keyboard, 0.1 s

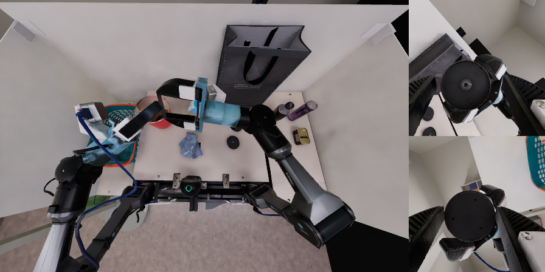R -103 272 166, -98 -2 17, -8 94 -32, 74. L -124 263 157, 75 -14 65, 33 -78 -54, 93. Camera 690, 0 96 28, 100 0 0

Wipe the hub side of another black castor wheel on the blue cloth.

R> x18
